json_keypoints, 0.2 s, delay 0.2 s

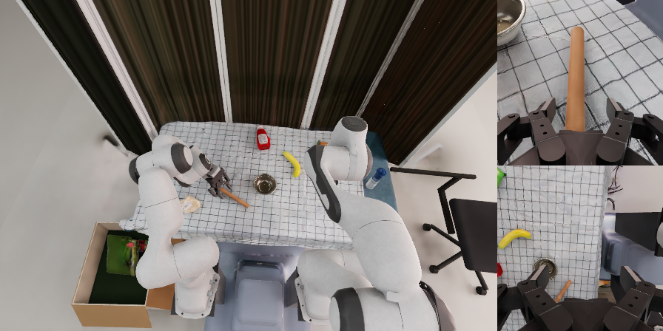R 330 -248 502, -1 1 -100, -100 1 1, 85. L 468 183 32, -36 -54 -76, -85 52 3, 62. Camera -159 13 1440, 49 3 -87, 4 -100 -1
{"right": {"points": [331.4, -249.4, 622.2, 382.3, -248.7, 501.5, 277.3, -247.9, 502.9]}, "left": {"points": [511.1, 247.7, 123.8, 433.3, 204.3, 33.5, 503.1, 161.4, 31.2]}}

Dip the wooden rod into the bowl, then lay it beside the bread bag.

{"left": {"points": [512.8, 242.2, 116.1, 436.6, 197.3, 25.2, 506.5, 154.3, 24.9]}}
